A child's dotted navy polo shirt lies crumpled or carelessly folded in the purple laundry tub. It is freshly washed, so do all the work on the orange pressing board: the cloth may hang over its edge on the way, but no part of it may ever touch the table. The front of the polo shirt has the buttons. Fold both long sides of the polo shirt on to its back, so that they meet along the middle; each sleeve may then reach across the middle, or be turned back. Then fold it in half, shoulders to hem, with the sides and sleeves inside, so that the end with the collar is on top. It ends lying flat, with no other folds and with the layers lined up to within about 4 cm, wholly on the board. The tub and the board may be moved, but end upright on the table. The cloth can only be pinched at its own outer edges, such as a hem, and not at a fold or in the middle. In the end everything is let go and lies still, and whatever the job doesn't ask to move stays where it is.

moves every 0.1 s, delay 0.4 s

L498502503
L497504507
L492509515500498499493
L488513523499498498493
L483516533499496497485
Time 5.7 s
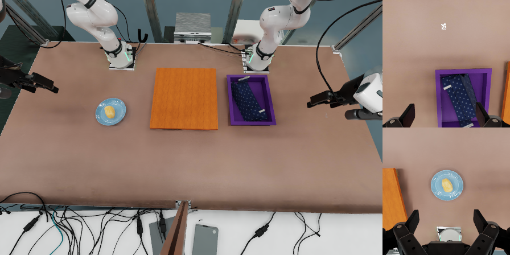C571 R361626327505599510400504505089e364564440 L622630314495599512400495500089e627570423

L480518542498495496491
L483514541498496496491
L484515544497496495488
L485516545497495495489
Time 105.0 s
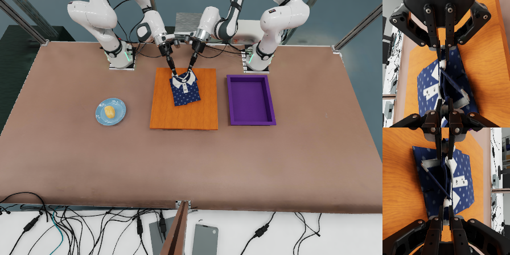C571 R474703408535560428500423436012e398601522 L496700413460560430501576565012e594610523

R499494487496501497490 L520507463495493500490
R499494490496500498490 L520506466495494500490
R499494492496500498490 L520506469495494500490
R499493494496500498490 L520506471495494499490
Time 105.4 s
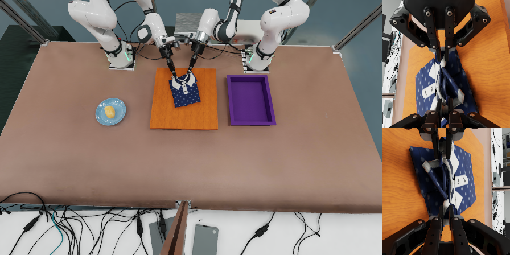C571 R474704406534560428499423436012e401602520 L496701411461560430500576565012e592611522

R499493494496499498490 L520505471495494499490
R499493494496499498490 L520505471495494499490
R499493494496500498490 L519505472495494499490
R498494495497500499490 L518505475496495499490
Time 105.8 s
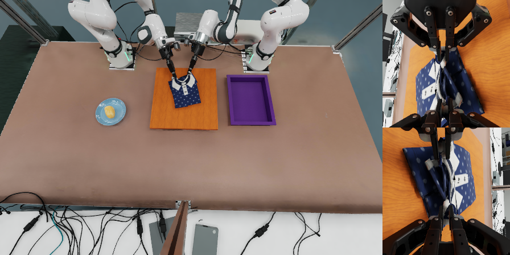C571 R474704404533560427498423436012e403602519 L495701409461559430499576565012e590611521

R497495495497500499490 L517504478496495500490
R497496496 L515504481496496500490
R496498498 L514504485497496500490
R496498499 L514504487497497499490
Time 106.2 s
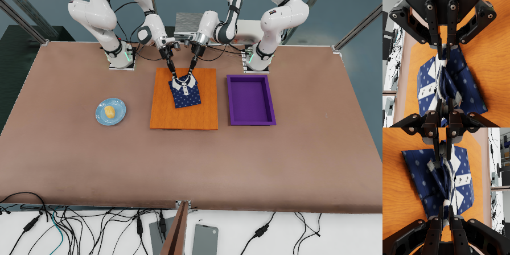C571 R474703403534559427497423437012e403603520 L496701407462559429498577564012e589612521

R496498499 L513503487498497499490
R496499500 L513503488498497499490
R497499500 L513503488498497499490
R498499501 L513502488498497499490
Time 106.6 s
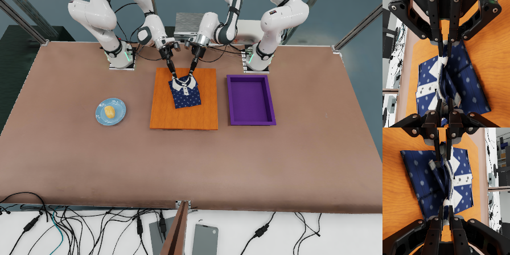C571 R474703403535557425497421439012e404604521 L497702405463558427497578563012e588613521

L510500490498498499490
R500500502 L508500494
R500500502 L505500498
R500501502 L502500501
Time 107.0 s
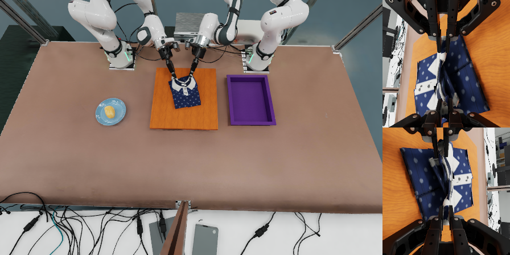C571 R474702402535556425496421439012e404605521 L498702404464558427497578563012e588614521

R500501502 L501500502
R500501502 L500500502
L499500503
L499499503
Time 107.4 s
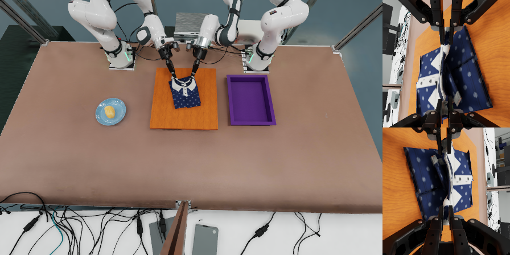C571 R474702402535556425497421439012e403605521 L500703402466557425497579561011e587615522

L499499503
L499499503
L499499503
L499499503
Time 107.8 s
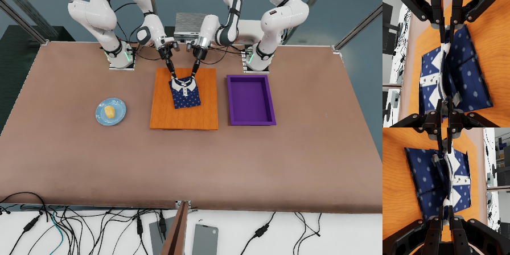C571 R473702402535556425497421439012e403605521 L501703401466557425497579561011e587615522

L499499502
L499499502
hold
hold
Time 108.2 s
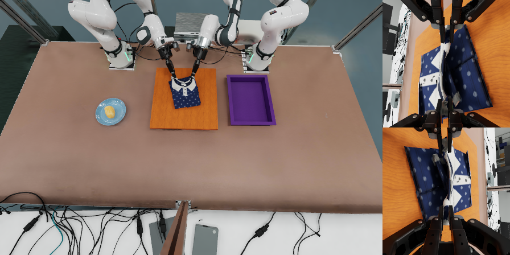C571 R473702402535556425497421439012e403605521 L501703402466557425497579561011e588615522

hold
hold
hold
hold
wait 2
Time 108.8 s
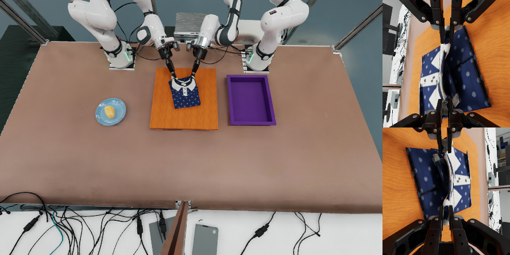C571 R473702403535557425497421439012e403604521 L501703402466557425497579561011e588615522

R500500499 L499500501500499501490
R499500499500499501490 L498500502
R497500500500497500490 L496500505500497500490
R495500501500495500490 L494500506500496500490
R492500502500494500490 L491500508499494500490
R490501502500493500490 L487500509498494500490
R489503503501493500490 L486501507496493500490
R490503503501493500490 L485502506495494500490
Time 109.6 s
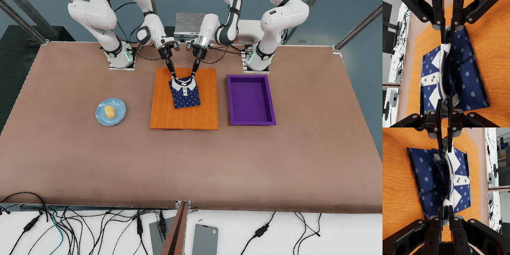C571 R473702403535557426497421439012e403604521 L501703403466557425496578562011e589615522

R491503503501494500490 L486502503495495499490
R492503503501494500490 L487501501495496499490
R493503503501494500490 L487501501495496499490
R494503503500495500490e506496492 L488500500496497499490
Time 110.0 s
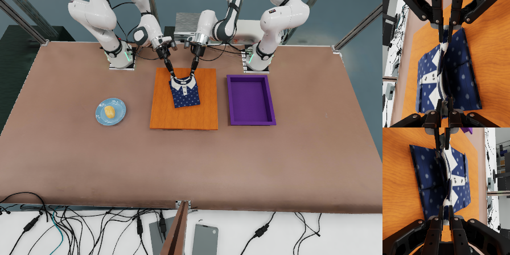C571 R472702403540556428501421439012e404601518 L500702407472560425491576565011e593619526

R494502502500496500490e505499495 L489500500496497499490
R495502502500497500490 L490500499496498499490
R496500501 L491500498495499499490
R497498499 L492500497495499498490
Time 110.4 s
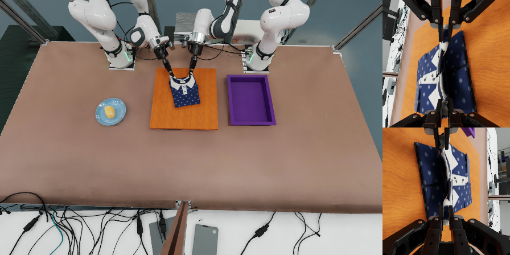C571 R470702404544557430504421439012e406598515 L498703409475559423487576563011e595625529

R498497498 L493500497495500498490
R499497499 L493499496495500498490
R498497499 L493499496495500499490
R498498498 L494499496496500499490
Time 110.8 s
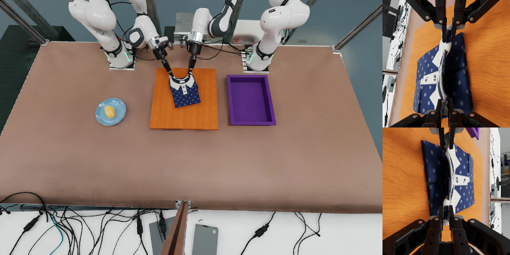C571 R469703405545558432508422438012e406598514 L497703409477560423485576563011e595627530

R499498498 L495499496497501499490
R501498498 L496499497
R502497498 L498499497
R503497499 L499500498
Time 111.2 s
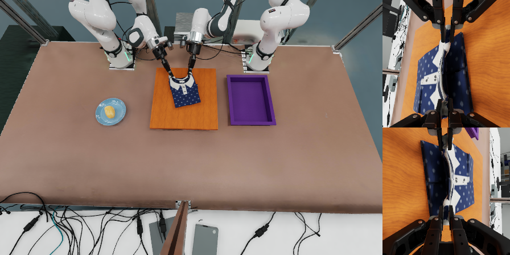C571 R469703405545558432507422438012e406598514 L496703410478558422486577562011e595629530

R503497500
R503498501
R503498501
R503499502
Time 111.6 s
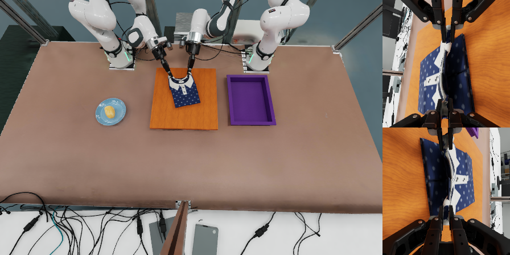C571 R468703405545558432506422438012e406598514 L495702409478556420487579560011e595632531

R503499502
R503500502
R502500501 L499501502
L500501502
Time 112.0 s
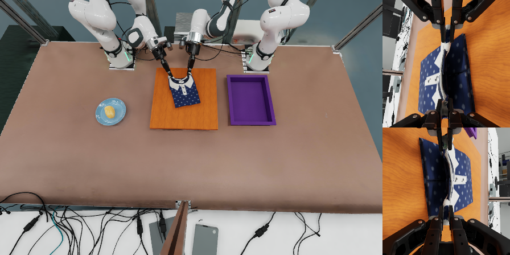C571 R468703404545557431507421439012e406600515 L495702408478556420487579559011e595632530

L500501502
L500501502
L500501502
L500501502
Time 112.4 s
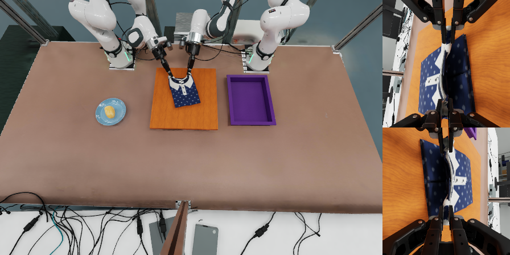C571 R468702405546557431507421439012e406600515 L495702408478556420487579559011e594632530

L500501502
hold
hold
hold
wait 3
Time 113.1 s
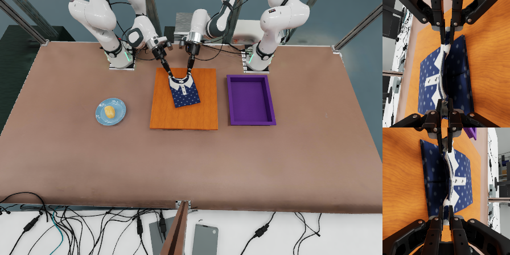C571 R468702405546557431507421439012e406600515 L495703409478556421487579560011e594631530

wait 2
R500500500501500500519 L501500500500500500519
R501500500501500500519 L501500500500499500519
R501500500501500500519 L501500500500499500519
R501500501500500500508 L501500500500499500509
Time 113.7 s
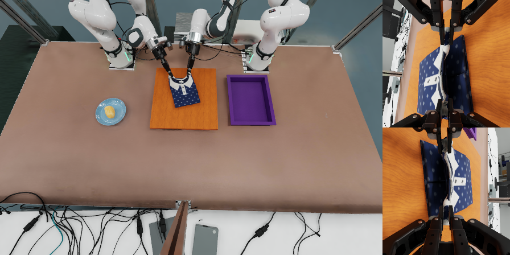C571 R468702405546556431507421439012e406600515 L495703409478557421487579560011e594631530

hold
hold
hold
hold
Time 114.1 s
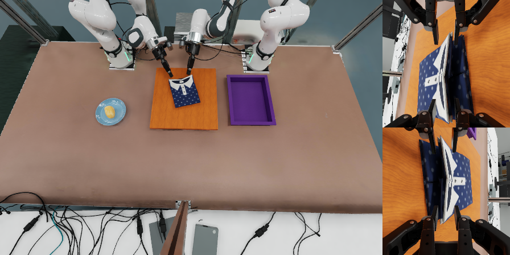C571 R468702404546556431506421439031e407600515 L495703409478557421487579560030e594631530

hold
hold
L499498500
L499498500
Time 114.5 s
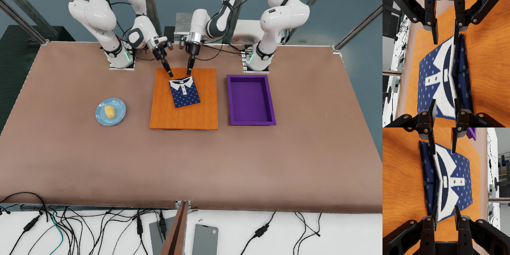C571 R469702404546556431506421439031e407600515 L495703409478557421487579560030e594631530

L499498500
R498500502501500501500 L499498501
R498500504 L499498503501500501500
R496499507503500501500 L499497507502500501500
R494497509504500502500 L499496510504500501500
R490493508507501503500 L500493514507500502500
R485490508510502505500 L502489517511500502500
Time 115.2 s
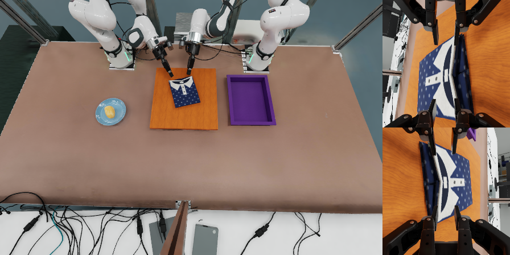C571 R469702405547556432506421439031e406599515 L495703409478557421487579561030e594631530

R479488505515502507500 L507483515515501502500
R476487504520501508500 L511479513519501501500
R473485500524500509508 L519474507523501501508
R471486498528500510508e416425412 L525473503527501501508
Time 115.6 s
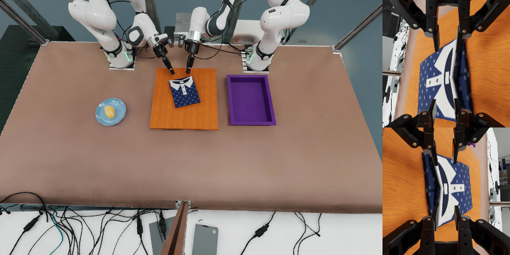C571 R471699408549557434506422437031e402595513 L494701410478558422485577562030e595628530

R471487497531499511512e405439413 L528472501529502501512
R473482495532498511505e398457421 L529473501531502502505
R476475493532497511508e397473435 L527476503530503502508
R477466491532496511500e400484447 L524478505529503502500
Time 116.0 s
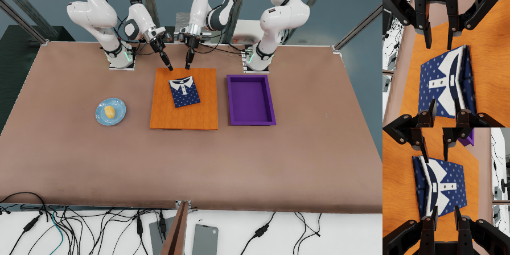C571 R469688406547565440507430429035e389578502 L494691411477567430483568571034e596615526

R480461490531496510506e409492458 L520483507525504502506
R483458490530496509500e420497465 L515486508520504502500
R486459492526496507500e434501475 L510493509514504501500
R489462496521496504500e448503486 L507497509510503501500
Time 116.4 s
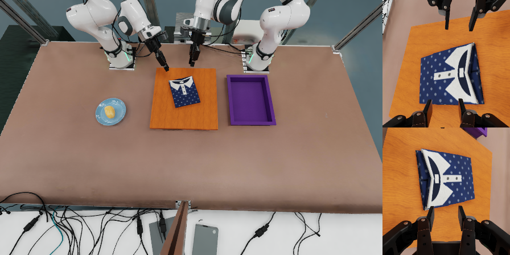C571 R464686404544576453510443418043e373566486 L500680408476580446480551584043e600595516

R493469501513497502500 L504501508505503500500
R497479506506498501500 L502503508503503500500
R499488511 L501504507501503499500
R499491510 L501504507501503499500
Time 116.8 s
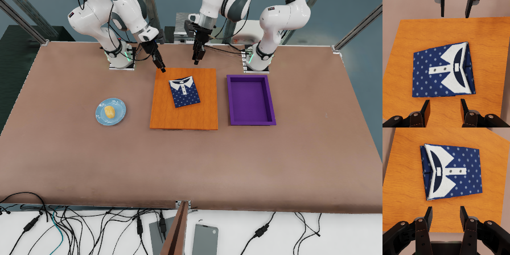C571 R460681400537588471514463408049e358563476 L505673407473590465480530593049e607582505

R499490509 L500504506501503500500
R499490507 L500503505500503500500
R499490506 L500503504
R500491505 L501503503
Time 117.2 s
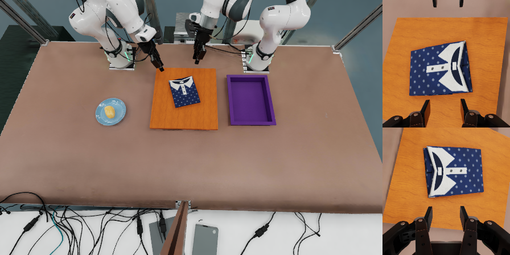C571 R458675398536591481517473405049e351564473 L506672407473591469480526594049e608580503

R500494503
R500498502
hold
R500503499 L498499499
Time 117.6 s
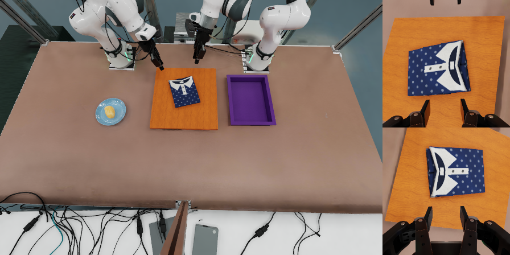C571 R458674400536592482518474405049e350564474 L506673409473591469482526595049e609580504

R499504499
R499504499
R499504499
R499504499
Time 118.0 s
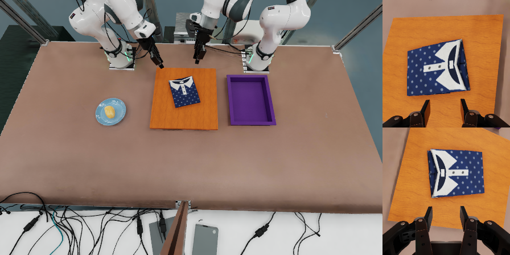C571 R458672401536591482518474405049e348565475 L506673409473591470482526595049e609580503

R500503499
R500503498
R500502498
R501502498
R501501498
